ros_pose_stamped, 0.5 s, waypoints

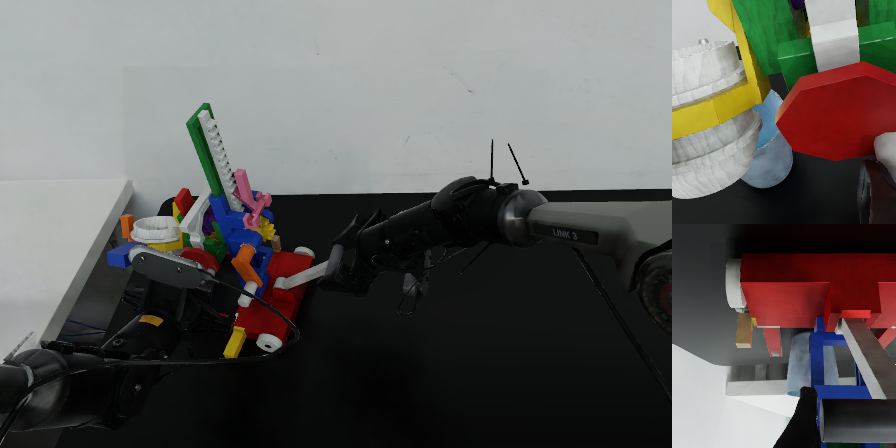R 401 47 136, 20 73 -65, -97 26 0, 68. L 366 236 144, 86 -11 -50, -25 -94 -22, 12. Camera 20 25 635, 68 3 -73, -1 -100 -4
right_pose: {position: {x: 0.4007, y: 0.0467, z: 0.1363}, orientation: {x: -0.554, y: 0.720, z: 0.254, w: 0.332}}
right_gripper: {position: 0.0677}
left_pose: {position: {x: 0.3655, y: 0.2356, z: 0.1443}, orientation: {x: -0.849, y: 0.165, z: -0.501, w: 0.030}}
left_gripper: {position: 0.0120}

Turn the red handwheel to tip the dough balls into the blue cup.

right_pose: {position: {x: 0.4007, y: 0.0462, z: 0.1360}, orientation: {x: -0.554, y: 0.722, z: 0.253, w: 0.330}}
right_gripper: {position: 0.0268}
left_pose: {position: {x: 0.3627, y: 0.2365, z: 0.1392}, orientation: {x: -0.851, y: 0.168, z: -0.496, w: 0.027}}
left_gripper: {position: 0.0074}
